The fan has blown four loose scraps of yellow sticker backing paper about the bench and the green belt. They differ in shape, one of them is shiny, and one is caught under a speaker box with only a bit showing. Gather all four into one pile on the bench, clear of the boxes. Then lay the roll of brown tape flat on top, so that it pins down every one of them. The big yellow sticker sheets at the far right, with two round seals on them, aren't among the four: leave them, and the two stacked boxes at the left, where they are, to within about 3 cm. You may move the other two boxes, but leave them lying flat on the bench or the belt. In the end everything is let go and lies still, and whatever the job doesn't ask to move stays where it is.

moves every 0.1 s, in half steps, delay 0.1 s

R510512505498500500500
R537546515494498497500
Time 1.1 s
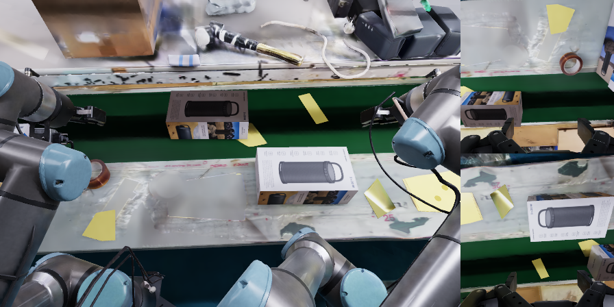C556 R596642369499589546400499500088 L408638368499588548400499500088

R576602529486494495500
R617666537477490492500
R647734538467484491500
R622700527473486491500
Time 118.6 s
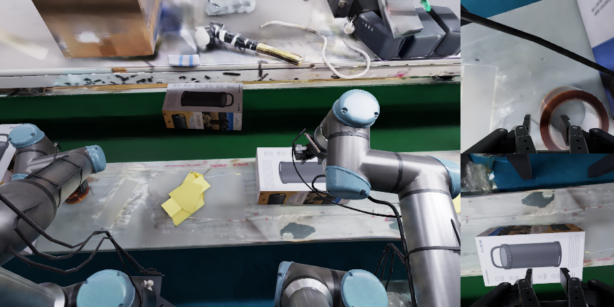C556 R558672360500597526400500500044 L362731366500600500403500526044

L500518500
L500510500
L500506500
L500504500500500500460
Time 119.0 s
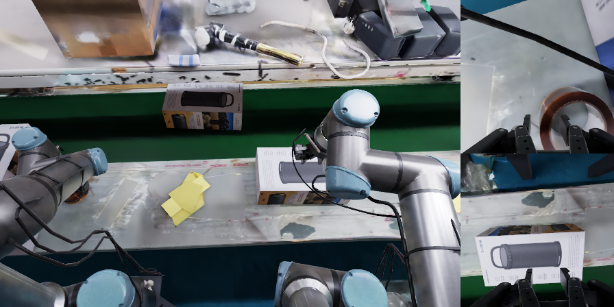C556 R558672360500597526400500500044 L362733366500600500403500526044

L502502500500500500460
L502502500500500500460
hold
L500500500500500500470
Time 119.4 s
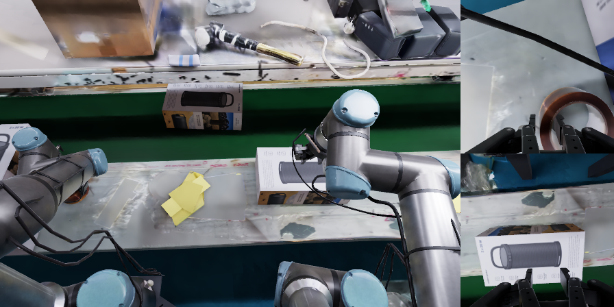C556 R558672360500597526400500500044 L362733366500600500403500526018

L500500500498500500482
L502500500498500500483
L502500500498500500483
L502500500500500500483
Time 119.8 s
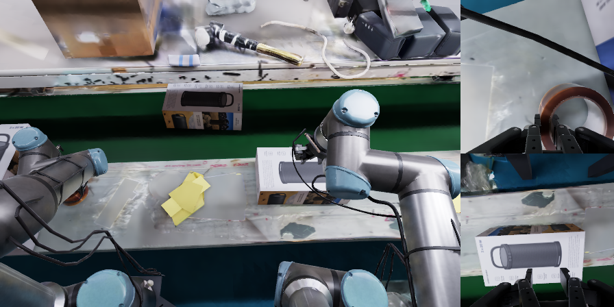C556 R558672360500597526400500500044 L362733366500600500403500526017

hold
hold
hold
hold
L510452499
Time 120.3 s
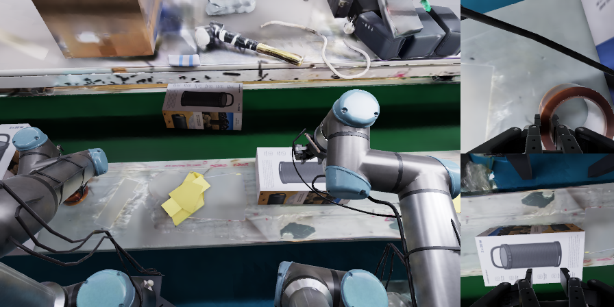C556 R558672360500597526400500500044 L362733366499600500403499526017

L520406498
L520406500
L516422501
L510450501
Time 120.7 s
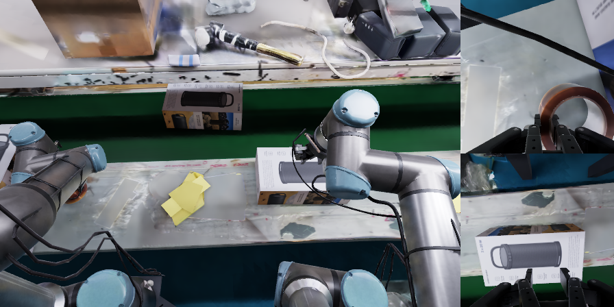C556 R558672360500597526400500500044 L364725365500600499403500526017

L506472503
L502484502
L502490502
L500494502
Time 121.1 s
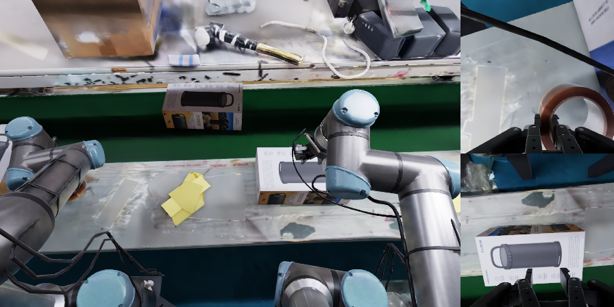C556 R558672360500597526400500500044 L365722365500600500403500526017

hold
hold
hold
hold
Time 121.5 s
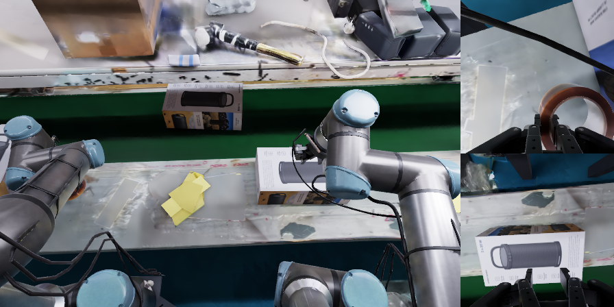C556 R558672360500597526400500500044 L365721366500600500403500526017

hold
L508502505
L529504513500506500490
L564504526498512500490
L607506538498520500490
L650506548498528500490
L690506550500534500490
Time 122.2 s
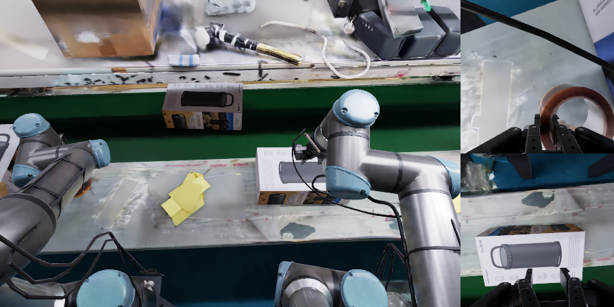C556 R558672360500597526400500500044 L373722369500600500405500532017

L725506545500542500490
L752506531500546500490
L701506519500538500490
L713506504500540500490
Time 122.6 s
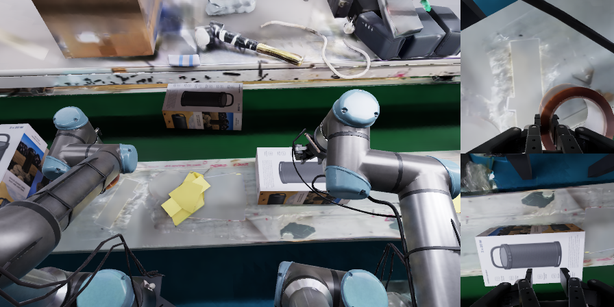C556 R558672360500597526400500500044 L400722375500600500412500547017

L722508485500542500490
L742508466500546500490
L752510447500550500490
L693508452500538500490
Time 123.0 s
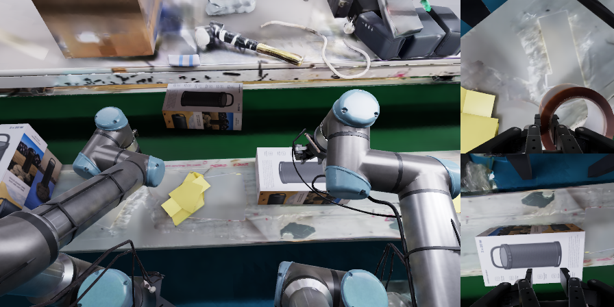C556 R558672360500597526400500500044 L427723374500600500422500562017

L684508439500538500490
L669508427500536500490
L664508419500536500490
L650508416500536500490
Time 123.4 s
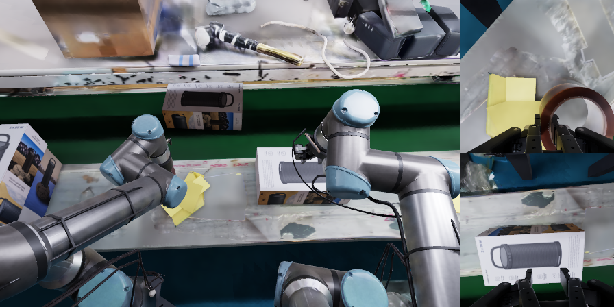C556 R558672360500597526400500500044 L450724366500600500433500574017

L624508423500530500490
L590506440500522500490
L558504459500514500490
L532502475500508500490
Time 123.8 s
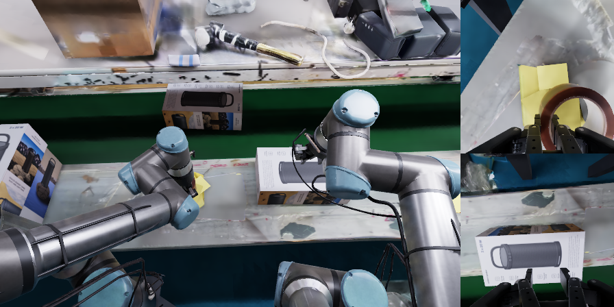C556 R558672360500597526400500500044 L464725358500600500442500581017

L517502486
L507502493
L502502496
hold
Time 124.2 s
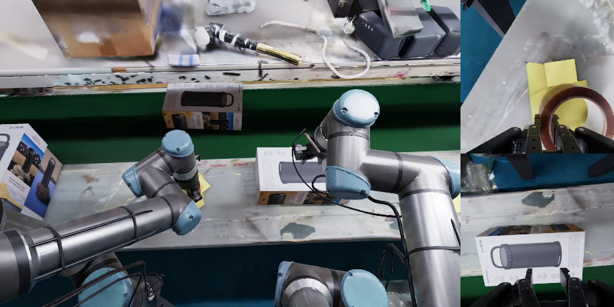C556 R558672360500597526400500500044 L466725357500600500443500582017

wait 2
L500512498
L500524498498500502490
L500528498
L500526498
L500520500
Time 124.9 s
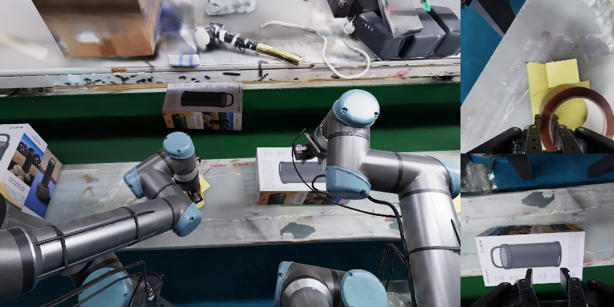C556 R558672360500597526400500500044 L466727356500600500443500582017

L500514500
L498510500
L498508500
L498508500
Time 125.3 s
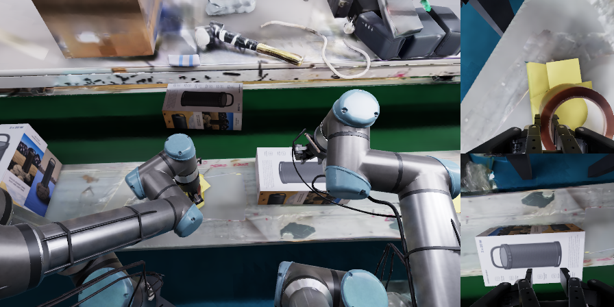C556 R558672360500597526400500500044 L466729356499600500443500582017

L500506500
L500506500
L500504502500500500525
L500500502500500500525
